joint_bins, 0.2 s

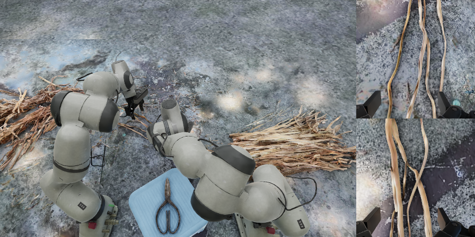R joints -70 -39 117 -124 46 131 133, 366 13 72, -2 -5 -100, -90 44 0, 88. L joints -32 33 25 -106 -30 113 122, 535 246 71, -35 -19 -92, -87 42 25, 88. Camera -178 -39 1161, 54 3 -84, 3 -100 -2

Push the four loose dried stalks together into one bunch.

125 126 132 128 131 131 126 255 131 138 123 129 124 136 132 255
